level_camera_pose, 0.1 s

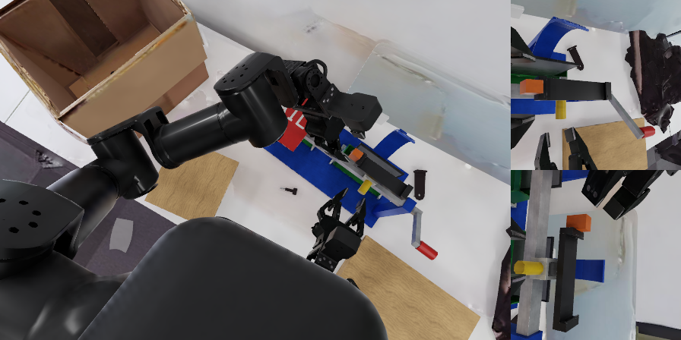R 216 730 81, 51 30 80, 84 -2 -54, 35. L 198 656 183, 61 71 -36, -58 8 -81, 52. Camera 966, 0 98 20, 100 0 0
R554683270551530580584498446035 L549664296561571464442508419052

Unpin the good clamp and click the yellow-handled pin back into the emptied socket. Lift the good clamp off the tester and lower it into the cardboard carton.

R554684269554529579582499443036 L552665295559571461441505420053
